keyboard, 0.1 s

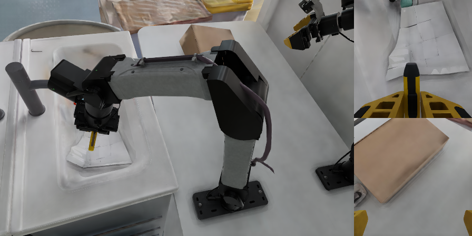R 422 456 702, -62 66 42, 57 2 82, 94. L -165 566 372, -25 94 22, 97 25 3, 13. Camera 670, 7 80 59, 100 -9 0

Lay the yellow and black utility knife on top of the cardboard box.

L> d9 r6 w10 l1 x13
